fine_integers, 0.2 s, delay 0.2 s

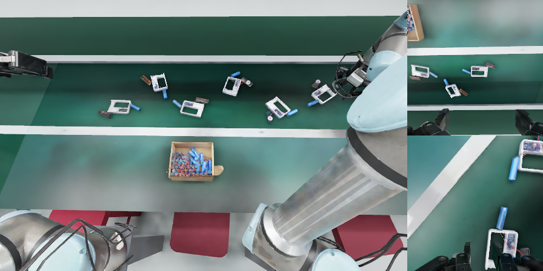R 586 -513 101, 5 0 -100, 74 67 4, 33. L 370 369 424, 47 0 -88, -1 100 0, 88. Camera 79 -25 766, 42 4 -91, 5 -100 -2
58649,-51270,10060,12622,28297,377,3256,36962,36892,42372,-75,26501,8,8752

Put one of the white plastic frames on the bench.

63376,-53398,6367,14181,28078,8,2529,36962,36892,42372,-75,26501,8,8753
